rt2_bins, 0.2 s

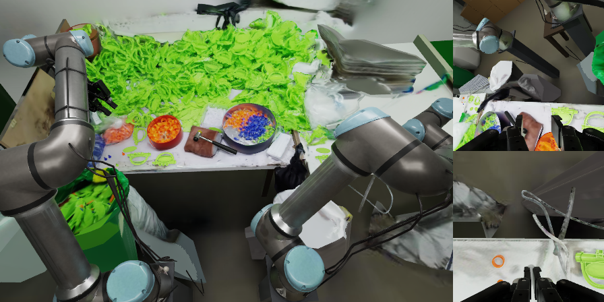R 432 -792 73, 0 0 -100, 0 100 0, 6. L 571 364 331, -36 -65 -67, -12 74 -66, 40. Camera -99 -35 1037, 54 -2 -84, -7 -100 -2

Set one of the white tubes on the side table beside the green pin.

0 128 128 127 128 128 128 255 128 128 128 128 128 128 141
